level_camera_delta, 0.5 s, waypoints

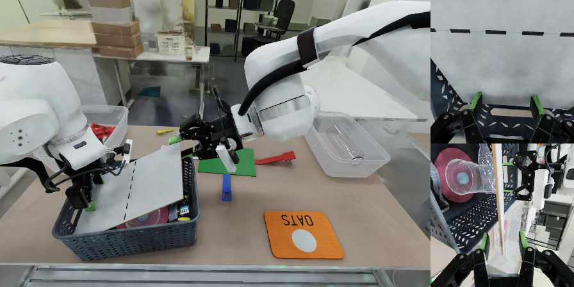R -80 358 436, -90 44 -1, -44 -90 -8, 50. L -286 457 350, 0 100 -1, 17 -1 -99, 73. Camera 555, 3 61 79, 100 -5 0

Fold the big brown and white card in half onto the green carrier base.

R497502501500500499495 L500501500500500500501
